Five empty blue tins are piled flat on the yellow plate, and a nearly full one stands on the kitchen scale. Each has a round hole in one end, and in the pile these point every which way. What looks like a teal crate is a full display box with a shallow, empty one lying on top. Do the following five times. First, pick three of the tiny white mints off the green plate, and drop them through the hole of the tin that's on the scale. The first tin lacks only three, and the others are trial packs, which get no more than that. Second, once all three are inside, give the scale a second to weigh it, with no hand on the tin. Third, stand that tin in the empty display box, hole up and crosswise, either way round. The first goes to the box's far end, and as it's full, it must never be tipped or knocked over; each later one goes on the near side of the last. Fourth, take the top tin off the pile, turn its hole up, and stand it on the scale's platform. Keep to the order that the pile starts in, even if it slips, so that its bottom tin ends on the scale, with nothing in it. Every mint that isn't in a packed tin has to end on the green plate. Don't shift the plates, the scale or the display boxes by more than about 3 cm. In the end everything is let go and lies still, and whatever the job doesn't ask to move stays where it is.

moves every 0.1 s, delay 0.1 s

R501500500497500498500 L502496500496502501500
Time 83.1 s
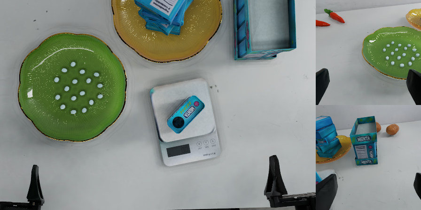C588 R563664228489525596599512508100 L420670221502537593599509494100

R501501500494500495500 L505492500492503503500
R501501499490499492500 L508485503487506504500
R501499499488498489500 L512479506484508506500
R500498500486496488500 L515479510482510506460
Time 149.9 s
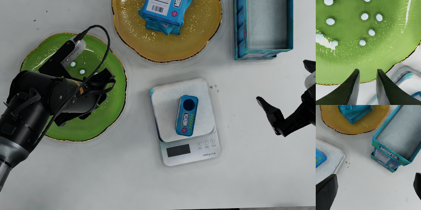C588 R553660259459578547575500566099 L460685253517599497578489562020

R495508477500486502500 L474513504505515509500
R495506481500489503500 L479512504504513507500
R495505483500491503500 L481511503503512506500
R495505484499491503500 L482511502503512506500
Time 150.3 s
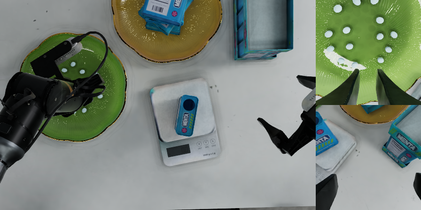C588 R553663252452578541565500576099 L451689254507600499588495547020

R495504486499492503500 L483510502502511506500
R496501490500494503500 L489508502502507504500
R496501492500496503500 L492508502502506503500
R496500493500496503500 L493510501501505502500
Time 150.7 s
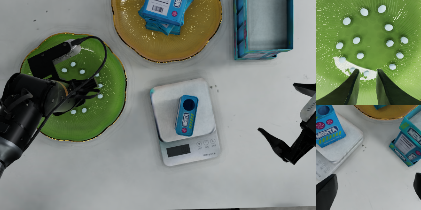C588 R553665249450578538560500580099 L448690254502600500591498541020

R496500492499496503500 L492511501501506503500
R496500492499496503500 L492511500501506503500
R496500492499496503500 L492512500501505503500
R496500493499497503500 L494511500500504502500
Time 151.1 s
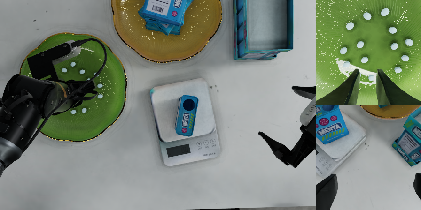C588 R553665248449578536558500582099 L445691254500600501593500536020

R496500495500498503500 L496509500500503501500
R496499496500498503500 L497508500
R496498497500499503500 L498508500
R496497498500499503500 L499508499
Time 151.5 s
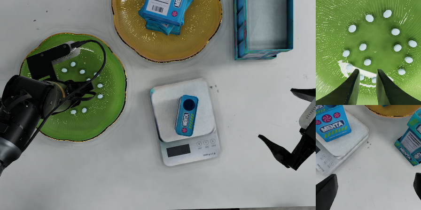C588 R552666247448578536557500582099 L445692254500600501594500535020

R496497498499499503500 L499508499
R497498498 L499507499
R498498499 L499504500
L500502500
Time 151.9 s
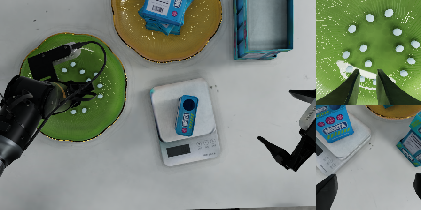C588 R552665246446577534556502583099 L444693254499600501594500534020

hold
hold
hold
L500508501
L499517502
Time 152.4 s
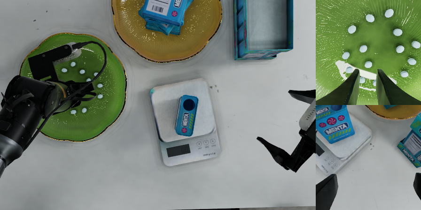C588 R551665246446577534556502583099 L444694254499600501594500534020

L499520502
L500518501
L500513501
L500509501
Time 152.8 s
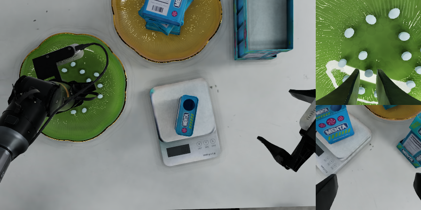C588 R552665246446577535556502583099 L444700255499600501594501533020

L500505501
L500502501
L500501500500500500486
L500500500500500500486
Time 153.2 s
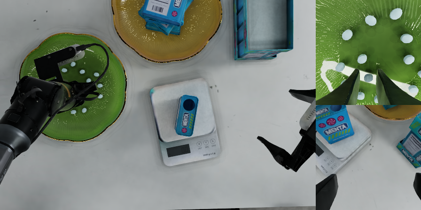C588 R552665246446577535556502583099 L444701255499600501594501533012

L501500500500500500495
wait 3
L506489499501503500500
L510478499502506500500
L522468498504513499500
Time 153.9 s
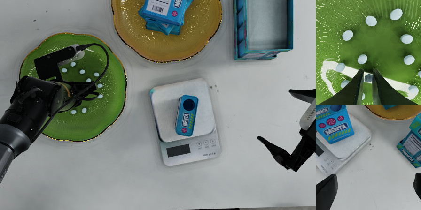C588 R552665246446577535556502583099 L446699255499600502595500530010

L532459498506519498500
L538457497507523498500
L540457496507524498500
L540459496507525498500
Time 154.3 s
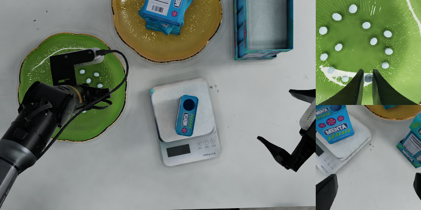C588 R552665246446577535556502583099 L456689255502600508600497509010

L540460496508525498500
L541461495508525498500
L541461495508524498500
L541462495508524497500
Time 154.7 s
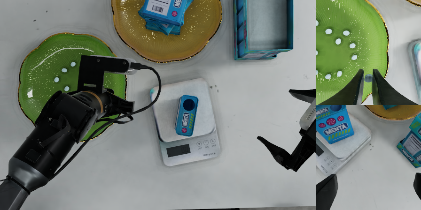C588 R552665246446577535556502583099 L471678254509598515597495478010

L541463494508525497500
L541466494508524498500
L541468494507523498500
L530475495505517498500
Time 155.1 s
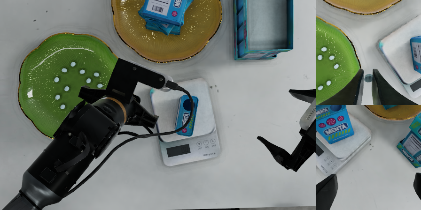C588 R552665246446577535556502583099 L485669254516597520588496452010

L530481494504517499500
L534483494504518499500
L530485494504515499500
L530489493504515498500
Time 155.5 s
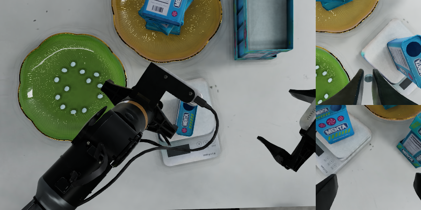C588 R552665246446577535556502583099 L494665254520596522578498438010

L529492493503513498500
L530493494503513498500
L527493495503511498500
L521497496502508498500
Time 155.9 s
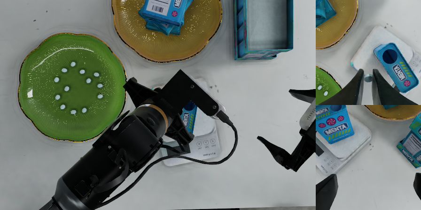C588 R552665246446577535556502583099 L503665253523595522569500427010

L517499497501505498500
L514501498501503498500
L513500499501502497500
L513498499502502497500
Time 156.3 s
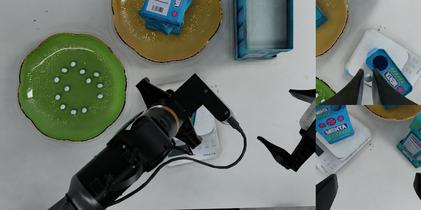C588 R552665246446577535556502583099 L505667252523595521566500425010

L513498499502502497500
L512499498501502497500
L510498499501502498500
L508496499
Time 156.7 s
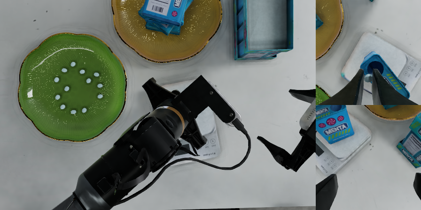C588 R552665246446577535556502583099 L508669252524595521565500424010

L507495499
L506493499
L505493500
L505492500
L505492500
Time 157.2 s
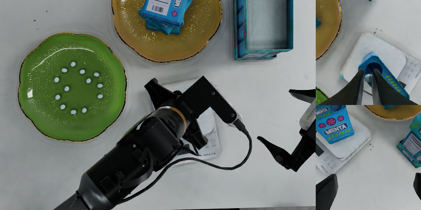C588 R552665246446577534556502583099 L508669252525595521564500424010

L504494499
L503496499
L502497499
L501497500
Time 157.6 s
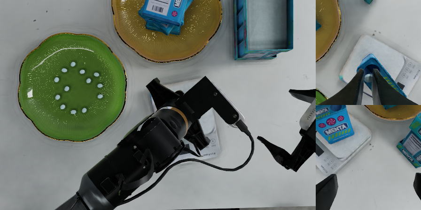C588 R552665246446577534556502583099 L509668252526594522564500423010

L500498500
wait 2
L503497500
L506495499
L505496499500500500510
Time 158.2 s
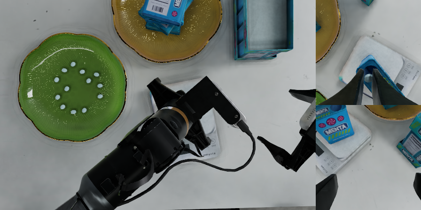C588 R552665246446577534556502583099 L511666252528593523564500423011

L501501498499500501510
L498506498498499502507
L497507498498499502500
L497506498498499502500
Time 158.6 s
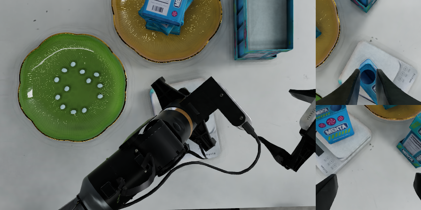C588 R552665246446577534556502583099 L512665252529593523563500423019

L497507498498499503500
L485500500498499503500
L474492503498500503500
L463491506498501504500
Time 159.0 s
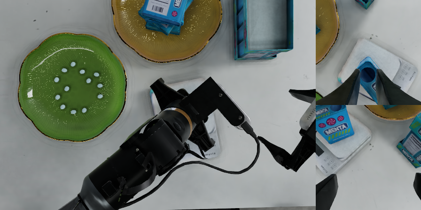C588 R552665246446577534556502583099 L509665252526594521564500423019

L455493509497501504500
L452497508497501504500
L466499504497501503500
L467502504497501503500
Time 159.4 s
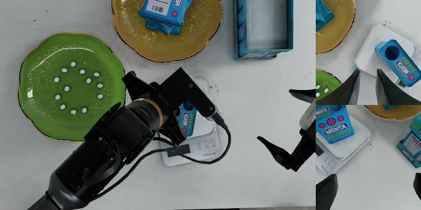C588 R552665246446577534556502583099 L495664255523596518564500423019

L463504505497501504500
L457507505497501505500
L466505504498501504500
L467506504497501504500
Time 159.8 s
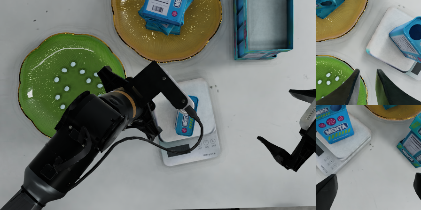C588 R552665246446577534556502583099 L483666256518597514564500423019

L464509504497501504500
L458511504496501504500
L467509503497501503500
L468510503497501503500
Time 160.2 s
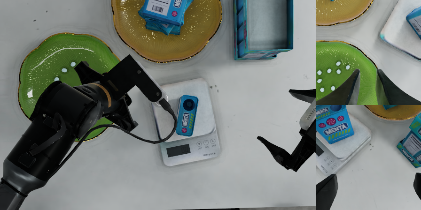C588 R552665246446577534556502583099 L473669258515598511563499423019

L465512504497501504500
L460515504496501505500
L469511503497501504500
L469514503497501504500
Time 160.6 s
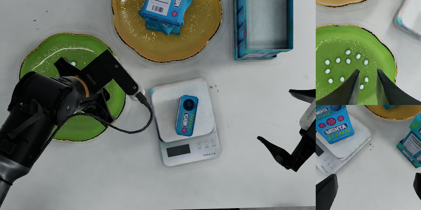C588 R552665246446577534556502583099 L462673259511599507563499423019

L466519503497501504500
L461524504496502505500
L469520504497501504500
L472522505498501504500
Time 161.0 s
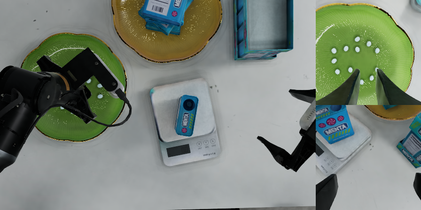C588 R552665246446577534556502583099 L453678260508600503563497422019

L474524505499501504500
L474525505498502504500
L476523505498502504500
L481518504499501503500
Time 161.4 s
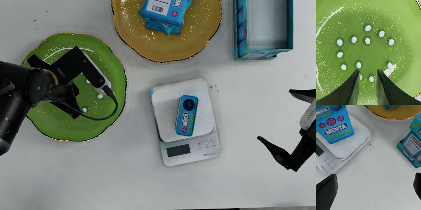C588 R552665246446577534556502583099 L446685261505600500563497422019

L486516502
L490515501
L491514501
L492513501
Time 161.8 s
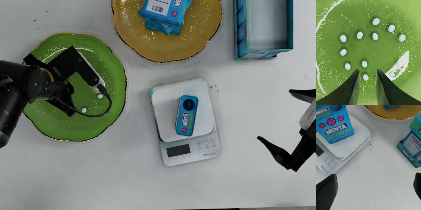C588 R552665246446577534556502583099 L443689261504600500563498422019

L492513501
L493513500499501501500
L493512500
L494510500
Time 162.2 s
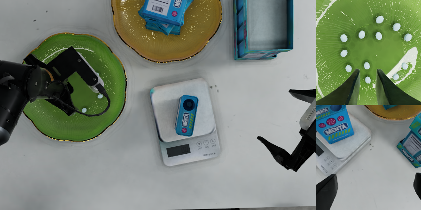C588 R552665246446577534556502583099 L442692261504600499562497422019

L495507499
L495505499
L496504499
L496504499
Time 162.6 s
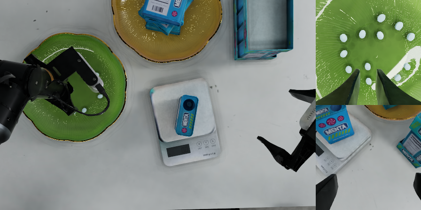C588 R552665246446577534556502583099 L442693261503600499562497422019

L496504499
L497503499
L498502500
hold
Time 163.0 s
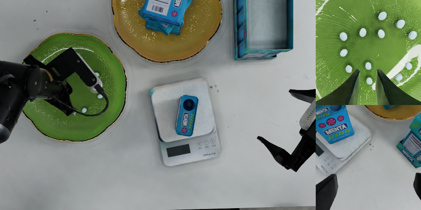C588 R552665246446577534556502583099 L441693261503600499562497422019

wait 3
L499508500
L500516500500500501500
L500519499
L501518500
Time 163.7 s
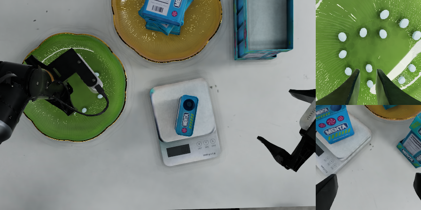C588 R552665246446577534556502583099 L440698261502600499562497422019

L501513500
L501510501
L502505500
L502502500
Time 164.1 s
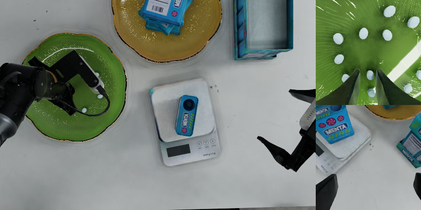C588 R552665246446577534556502583099 L440701261502600499562498422019

L502501500500500500487
L502501500500500500487
L502501499500500500495
L502501499
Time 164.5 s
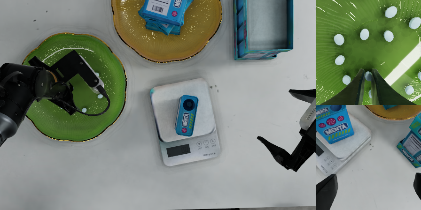C588 R552665246446577534556502583099 L440701261502600499562498422008

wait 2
L503488498
L505476498
L518460496502500498500
L529447496504500496500
L541443495505499494500
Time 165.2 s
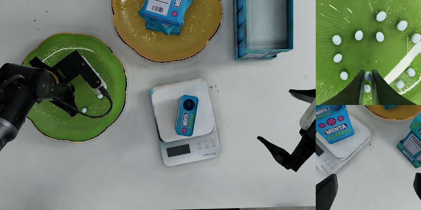C588 R552665246446577534556502583099 L444693260503600501561499421008

L547445493505499493500
L552449490505498492500
L554451489505498492500
L549458490504498492500
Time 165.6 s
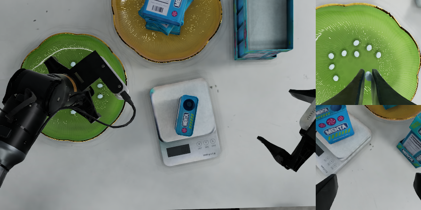C588 R552665246446577534556502583099 L463677259510599508561500421008

L544464490504498493500
L540468491504498493500
L540469491504498493500
L540470492504499493500
